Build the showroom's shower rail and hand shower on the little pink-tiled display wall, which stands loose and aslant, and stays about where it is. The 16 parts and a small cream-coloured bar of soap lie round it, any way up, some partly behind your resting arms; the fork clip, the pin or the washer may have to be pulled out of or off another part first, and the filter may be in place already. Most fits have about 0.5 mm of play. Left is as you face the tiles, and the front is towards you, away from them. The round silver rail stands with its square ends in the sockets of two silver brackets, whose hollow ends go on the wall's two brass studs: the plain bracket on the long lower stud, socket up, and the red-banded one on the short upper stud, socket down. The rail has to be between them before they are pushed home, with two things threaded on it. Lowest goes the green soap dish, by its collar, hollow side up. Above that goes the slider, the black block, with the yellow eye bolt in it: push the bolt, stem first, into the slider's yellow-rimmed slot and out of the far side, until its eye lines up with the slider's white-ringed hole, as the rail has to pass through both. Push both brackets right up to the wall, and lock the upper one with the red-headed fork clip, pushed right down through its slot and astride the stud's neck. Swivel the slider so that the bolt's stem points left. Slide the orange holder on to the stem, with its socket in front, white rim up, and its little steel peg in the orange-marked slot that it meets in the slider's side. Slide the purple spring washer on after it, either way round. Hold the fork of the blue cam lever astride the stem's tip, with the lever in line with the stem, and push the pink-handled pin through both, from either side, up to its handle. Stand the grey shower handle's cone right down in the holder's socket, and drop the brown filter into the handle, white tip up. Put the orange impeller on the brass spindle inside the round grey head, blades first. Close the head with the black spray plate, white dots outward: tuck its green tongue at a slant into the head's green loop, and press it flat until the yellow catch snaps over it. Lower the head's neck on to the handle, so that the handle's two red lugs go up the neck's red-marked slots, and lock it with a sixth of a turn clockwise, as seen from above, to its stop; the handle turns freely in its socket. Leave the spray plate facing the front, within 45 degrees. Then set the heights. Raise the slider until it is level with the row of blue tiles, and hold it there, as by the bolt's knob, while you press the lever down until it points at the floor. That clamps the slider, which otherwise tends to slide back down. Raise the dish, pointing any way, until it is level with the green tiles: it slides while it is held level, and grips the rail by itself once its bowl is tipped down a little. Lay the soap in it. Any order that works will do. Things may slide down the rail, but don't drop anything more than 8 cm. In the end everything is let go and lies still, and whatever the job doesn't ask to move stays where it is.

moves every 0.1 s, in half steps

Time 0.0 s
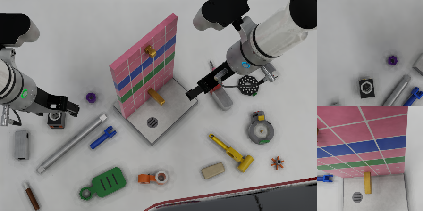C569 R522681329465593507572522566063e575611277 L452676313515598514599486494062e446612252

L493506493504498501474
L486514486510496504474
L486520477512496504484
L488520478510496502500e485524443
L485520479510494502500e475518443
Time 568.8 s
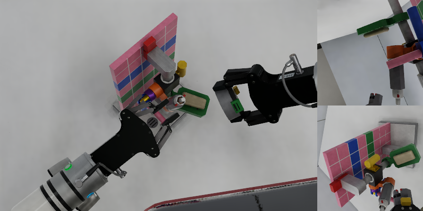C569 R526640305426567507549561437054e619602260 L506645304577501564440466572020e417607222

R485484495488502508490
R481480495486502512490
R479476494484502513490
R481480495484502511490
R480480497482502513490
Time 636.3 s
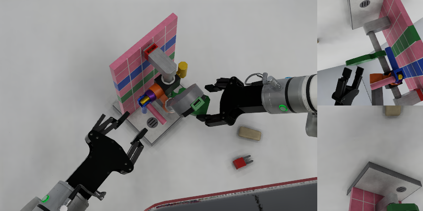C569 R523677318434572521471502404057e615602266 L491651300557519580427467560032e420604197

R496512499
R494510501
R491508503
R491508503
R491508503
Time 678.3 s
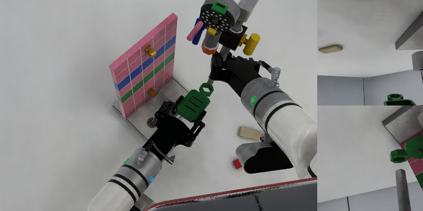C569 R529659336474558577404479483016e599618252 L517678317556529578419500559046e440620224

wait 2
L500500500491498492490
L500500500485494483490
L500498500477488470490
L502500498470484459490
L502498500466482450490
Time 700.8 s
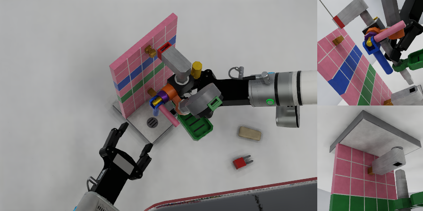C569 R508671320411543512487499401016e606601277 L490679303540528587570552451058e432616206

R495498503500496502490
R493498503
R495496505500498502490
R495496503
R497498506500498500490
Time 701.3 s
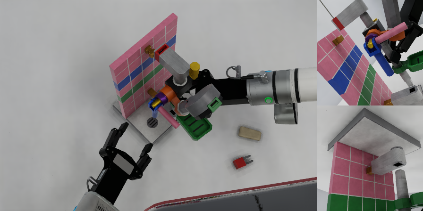C569 R507671320410543509490500400016e604601278 L490679303540528587570552451058e432616206

R495498503500496500490
R495498503
R494498501500496502490
R496498501
R497496506
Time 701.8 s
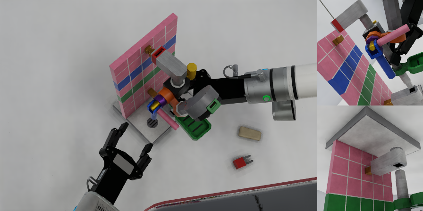C569 R506672319410543505494501400016e601601280 L490679303540528587570552451058e432616206

R497496506
R499496506
R499496504
R500496502
hold
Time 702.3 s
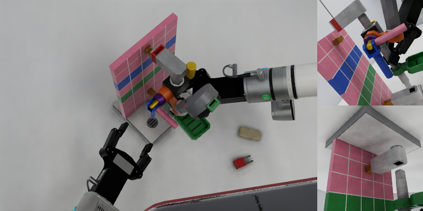C569 R506671320410542506494500400016e601601280 L490679303540528587570552451058e432616206

hold
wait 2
R502504502
R502506502498502498490
R500504500
R499504496
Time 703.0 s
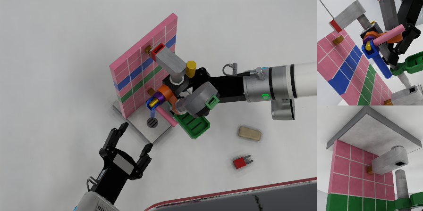C569 R506672320410543506493499400016e601601280 L490679303540528587570552451058e432616206

R502508498
R502508498
R499506496
R499506496
R499504496
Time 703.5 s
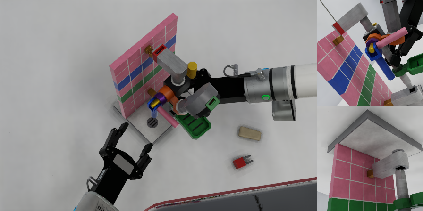C569 R506673320410544507492499400016e600602280 L490679303540528587570552451058e432616206

R496502497
hold
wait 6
R500502498
R501502496502498502490
R500504498
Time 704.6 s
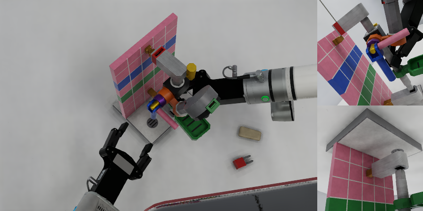C569 R506673320410543506494500400016e600602280 L490679303540528587570552451058e432616206

R500504498
R498502500
R498502500
hold
R498502500
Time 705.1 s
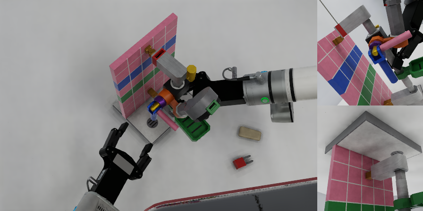C569 R506674320410543506494500400016e599603280 L490679303540528587570552451058e432616206

hold
R500502500
R500502500
R500504500
R500506500
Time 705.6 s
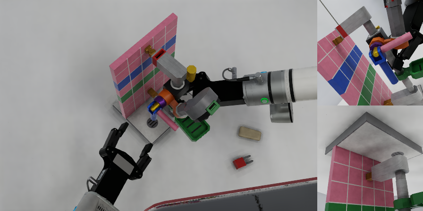C569 R506675320410542506493500400016e598604279 L490679303540528587570552451058e432616206

R500508500
R498504500
R498504500
R498504500
hold
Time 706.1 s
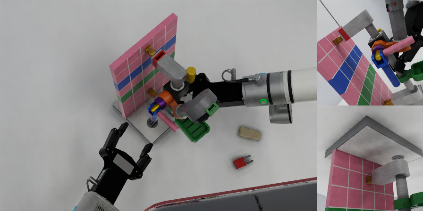C569 R506677320410543506493500400016e596604279 L490679303540528587570552451058e432616206

R498502498
R500504500
hold
R498504500
R498506500
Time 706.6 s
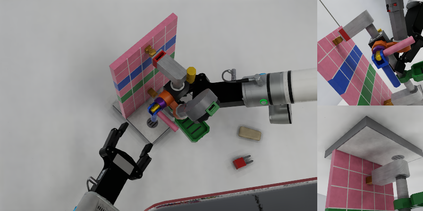C569 R506677320409542506494500400016e595605279 L490679303540528587570552451058e432616206

R500500500
hold
hold
hold
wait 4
R500502500500500502490
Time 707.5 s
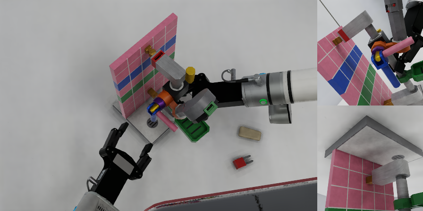C569 R506677320410542506494500400016e596605279 L490679303540528587570552451058e432616206

R500504502500502502490
R498502502
R498502502
hold
hold
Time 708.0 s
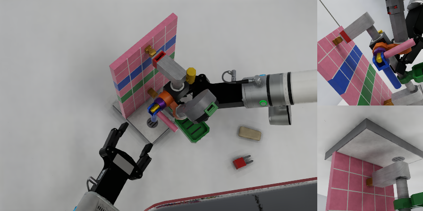C569 R506678320410542506493500400016e595605279 L490679303540528587570552451058e432616206

R497498504
R495498503
R495498503
hold
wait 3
R498496502
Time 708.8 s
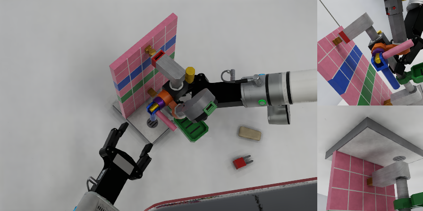C569 R506678320409542507493500400016e594605279 L490679303540528587570552451058e432616206

R498496502
R498498502
R499500504
hold
R498498502
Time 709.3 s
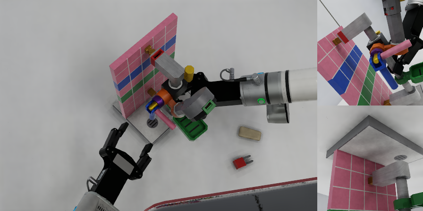C569 R505677321409542507493500400016e593605280 L490679303540528587570552451058e432616206

hold
R498500502
R498500502
R498500502
R498500502
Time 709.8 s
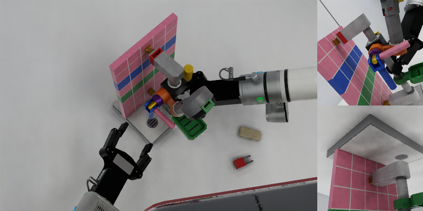C569 R505677321409542507493500400016e593605280 L490679303540528587570552451058e432616206

R495500503
R495500503
R495500503
R497500504
hold
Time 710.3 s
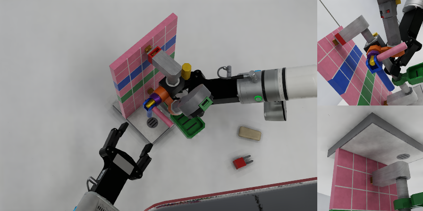C569 R504677322409542507493500400016e591605280 L490679303540528587570552451058e432616206

hold
hold
hold
R498500502
R496500501
R493502503
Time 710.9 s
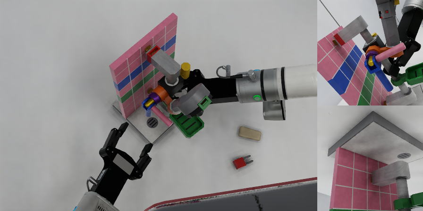C569 R504677323409542507493500400016e590605281 L490679303540528587570552451058e432616206

R495502503
R496500501
R496500501
R495502503
R495500503
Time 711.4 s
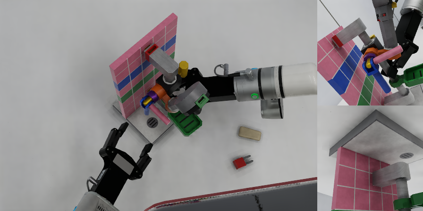C569 R503678323409542507493500400016e588606281 L490679303540528587570552451058e432616206

R495500503
R495500503
R496502501
R496500501
R496500501
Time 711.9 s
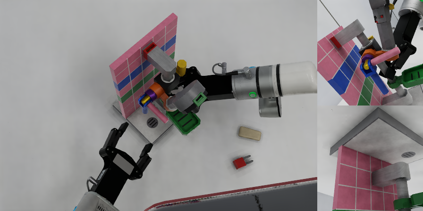C569 R502678324409542507493500400016e586606282 L490679303540528587570552451058e432616206

R497500504
R500500500
hold
R502500500
hold
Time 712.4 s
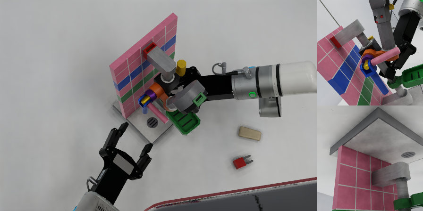C569 R502678324409542507493500400016e586606282 L490679303540528587570552451058e432616206

hold
R502500500500500500514
R502500500500500500512
R502502500500500500510
R504506499
R501506496
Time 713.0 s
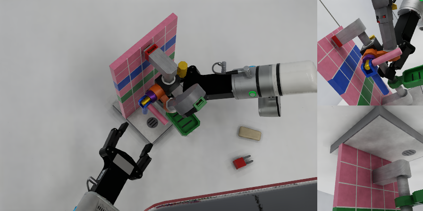C569 R501677324409541507493500400027e586606282 L490679303540528587570552451058e432616206

R502504498
R504504501
R511496498
R521490497
R534492502
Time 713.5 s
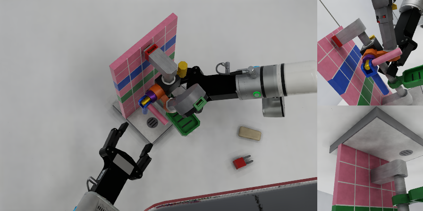C569 R504676323409541506493500400027e589605282 L490679303540528587570552451058e432616206

R526494502
R524492500501500496500
R524488500499498494500
R532488503501498492500
R532488503501500492500
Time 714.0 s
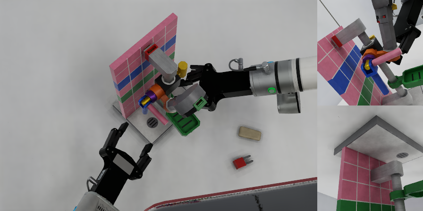C569 R510673323411544505494500400027e598601282 L490679303540528587570552451058e432616206

R524492500501500494500
R524492500502498490500
R527490498500496486500
R530486501503496482500
R530486501503496482500
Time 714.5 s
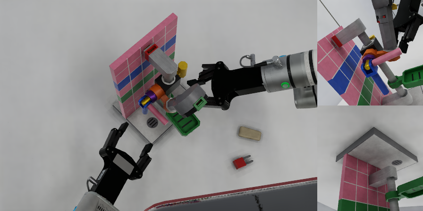C569 R516671322416554503497500400027e606592284 L490679303540528587570552451058e432616206

R524488500502498486500
R526490500503496484500
R527490494501494480500
R529488497504494478500
R520488499505496485500
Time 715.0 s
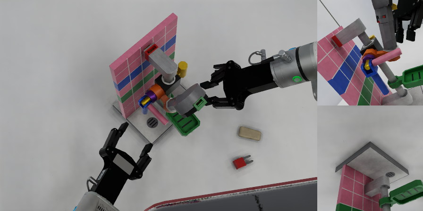C569 R522669320425566500500501400027e610580288 L490679303540528587570552451058e432616206

R521492495503496482500
R522494488502494476500
R522490491504492476500
R519490493506492475500
R520496487505492472500
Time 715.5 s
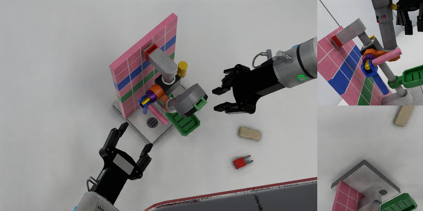C569 R528669316441581497505500400027e607566293 L490679303540528587570552451058e432616206

R512494488506490479500e477458514
R510496489506490479500e476466512
R514504480504488474500
R509500481504490478500
R505500485505490481500
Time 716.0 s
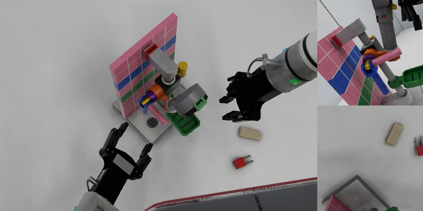C569 R532669312459591496511501401027e599556297 L490679303540528587570552451058e432616206

R508508477504488476500
R507512473504486476500
R503512472504488478500
R503514472504488478500
R503514472504486478500
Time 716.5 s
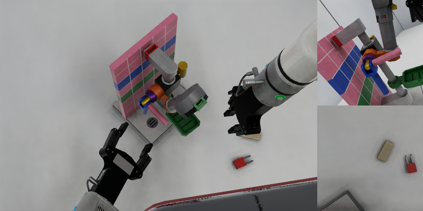C569 R534672306479598497519501402027e590555299 L490679303540528587570552451058e432616206

R501510480502490486500
R501512480502492486500
R504516478503492482500e468524507
R501518472503488480500e461530506
R500514478502492486500
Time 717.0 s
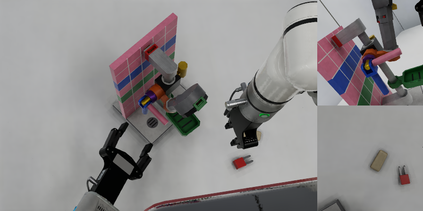C569 R535676301494600498525500403027e581559301 L490679303540528587570552451058e432616206

R499514480502492486500
R501516482505492485500
R501516482505490485500e470538499
R501514484502490486500e480546499
R503514484502496490500
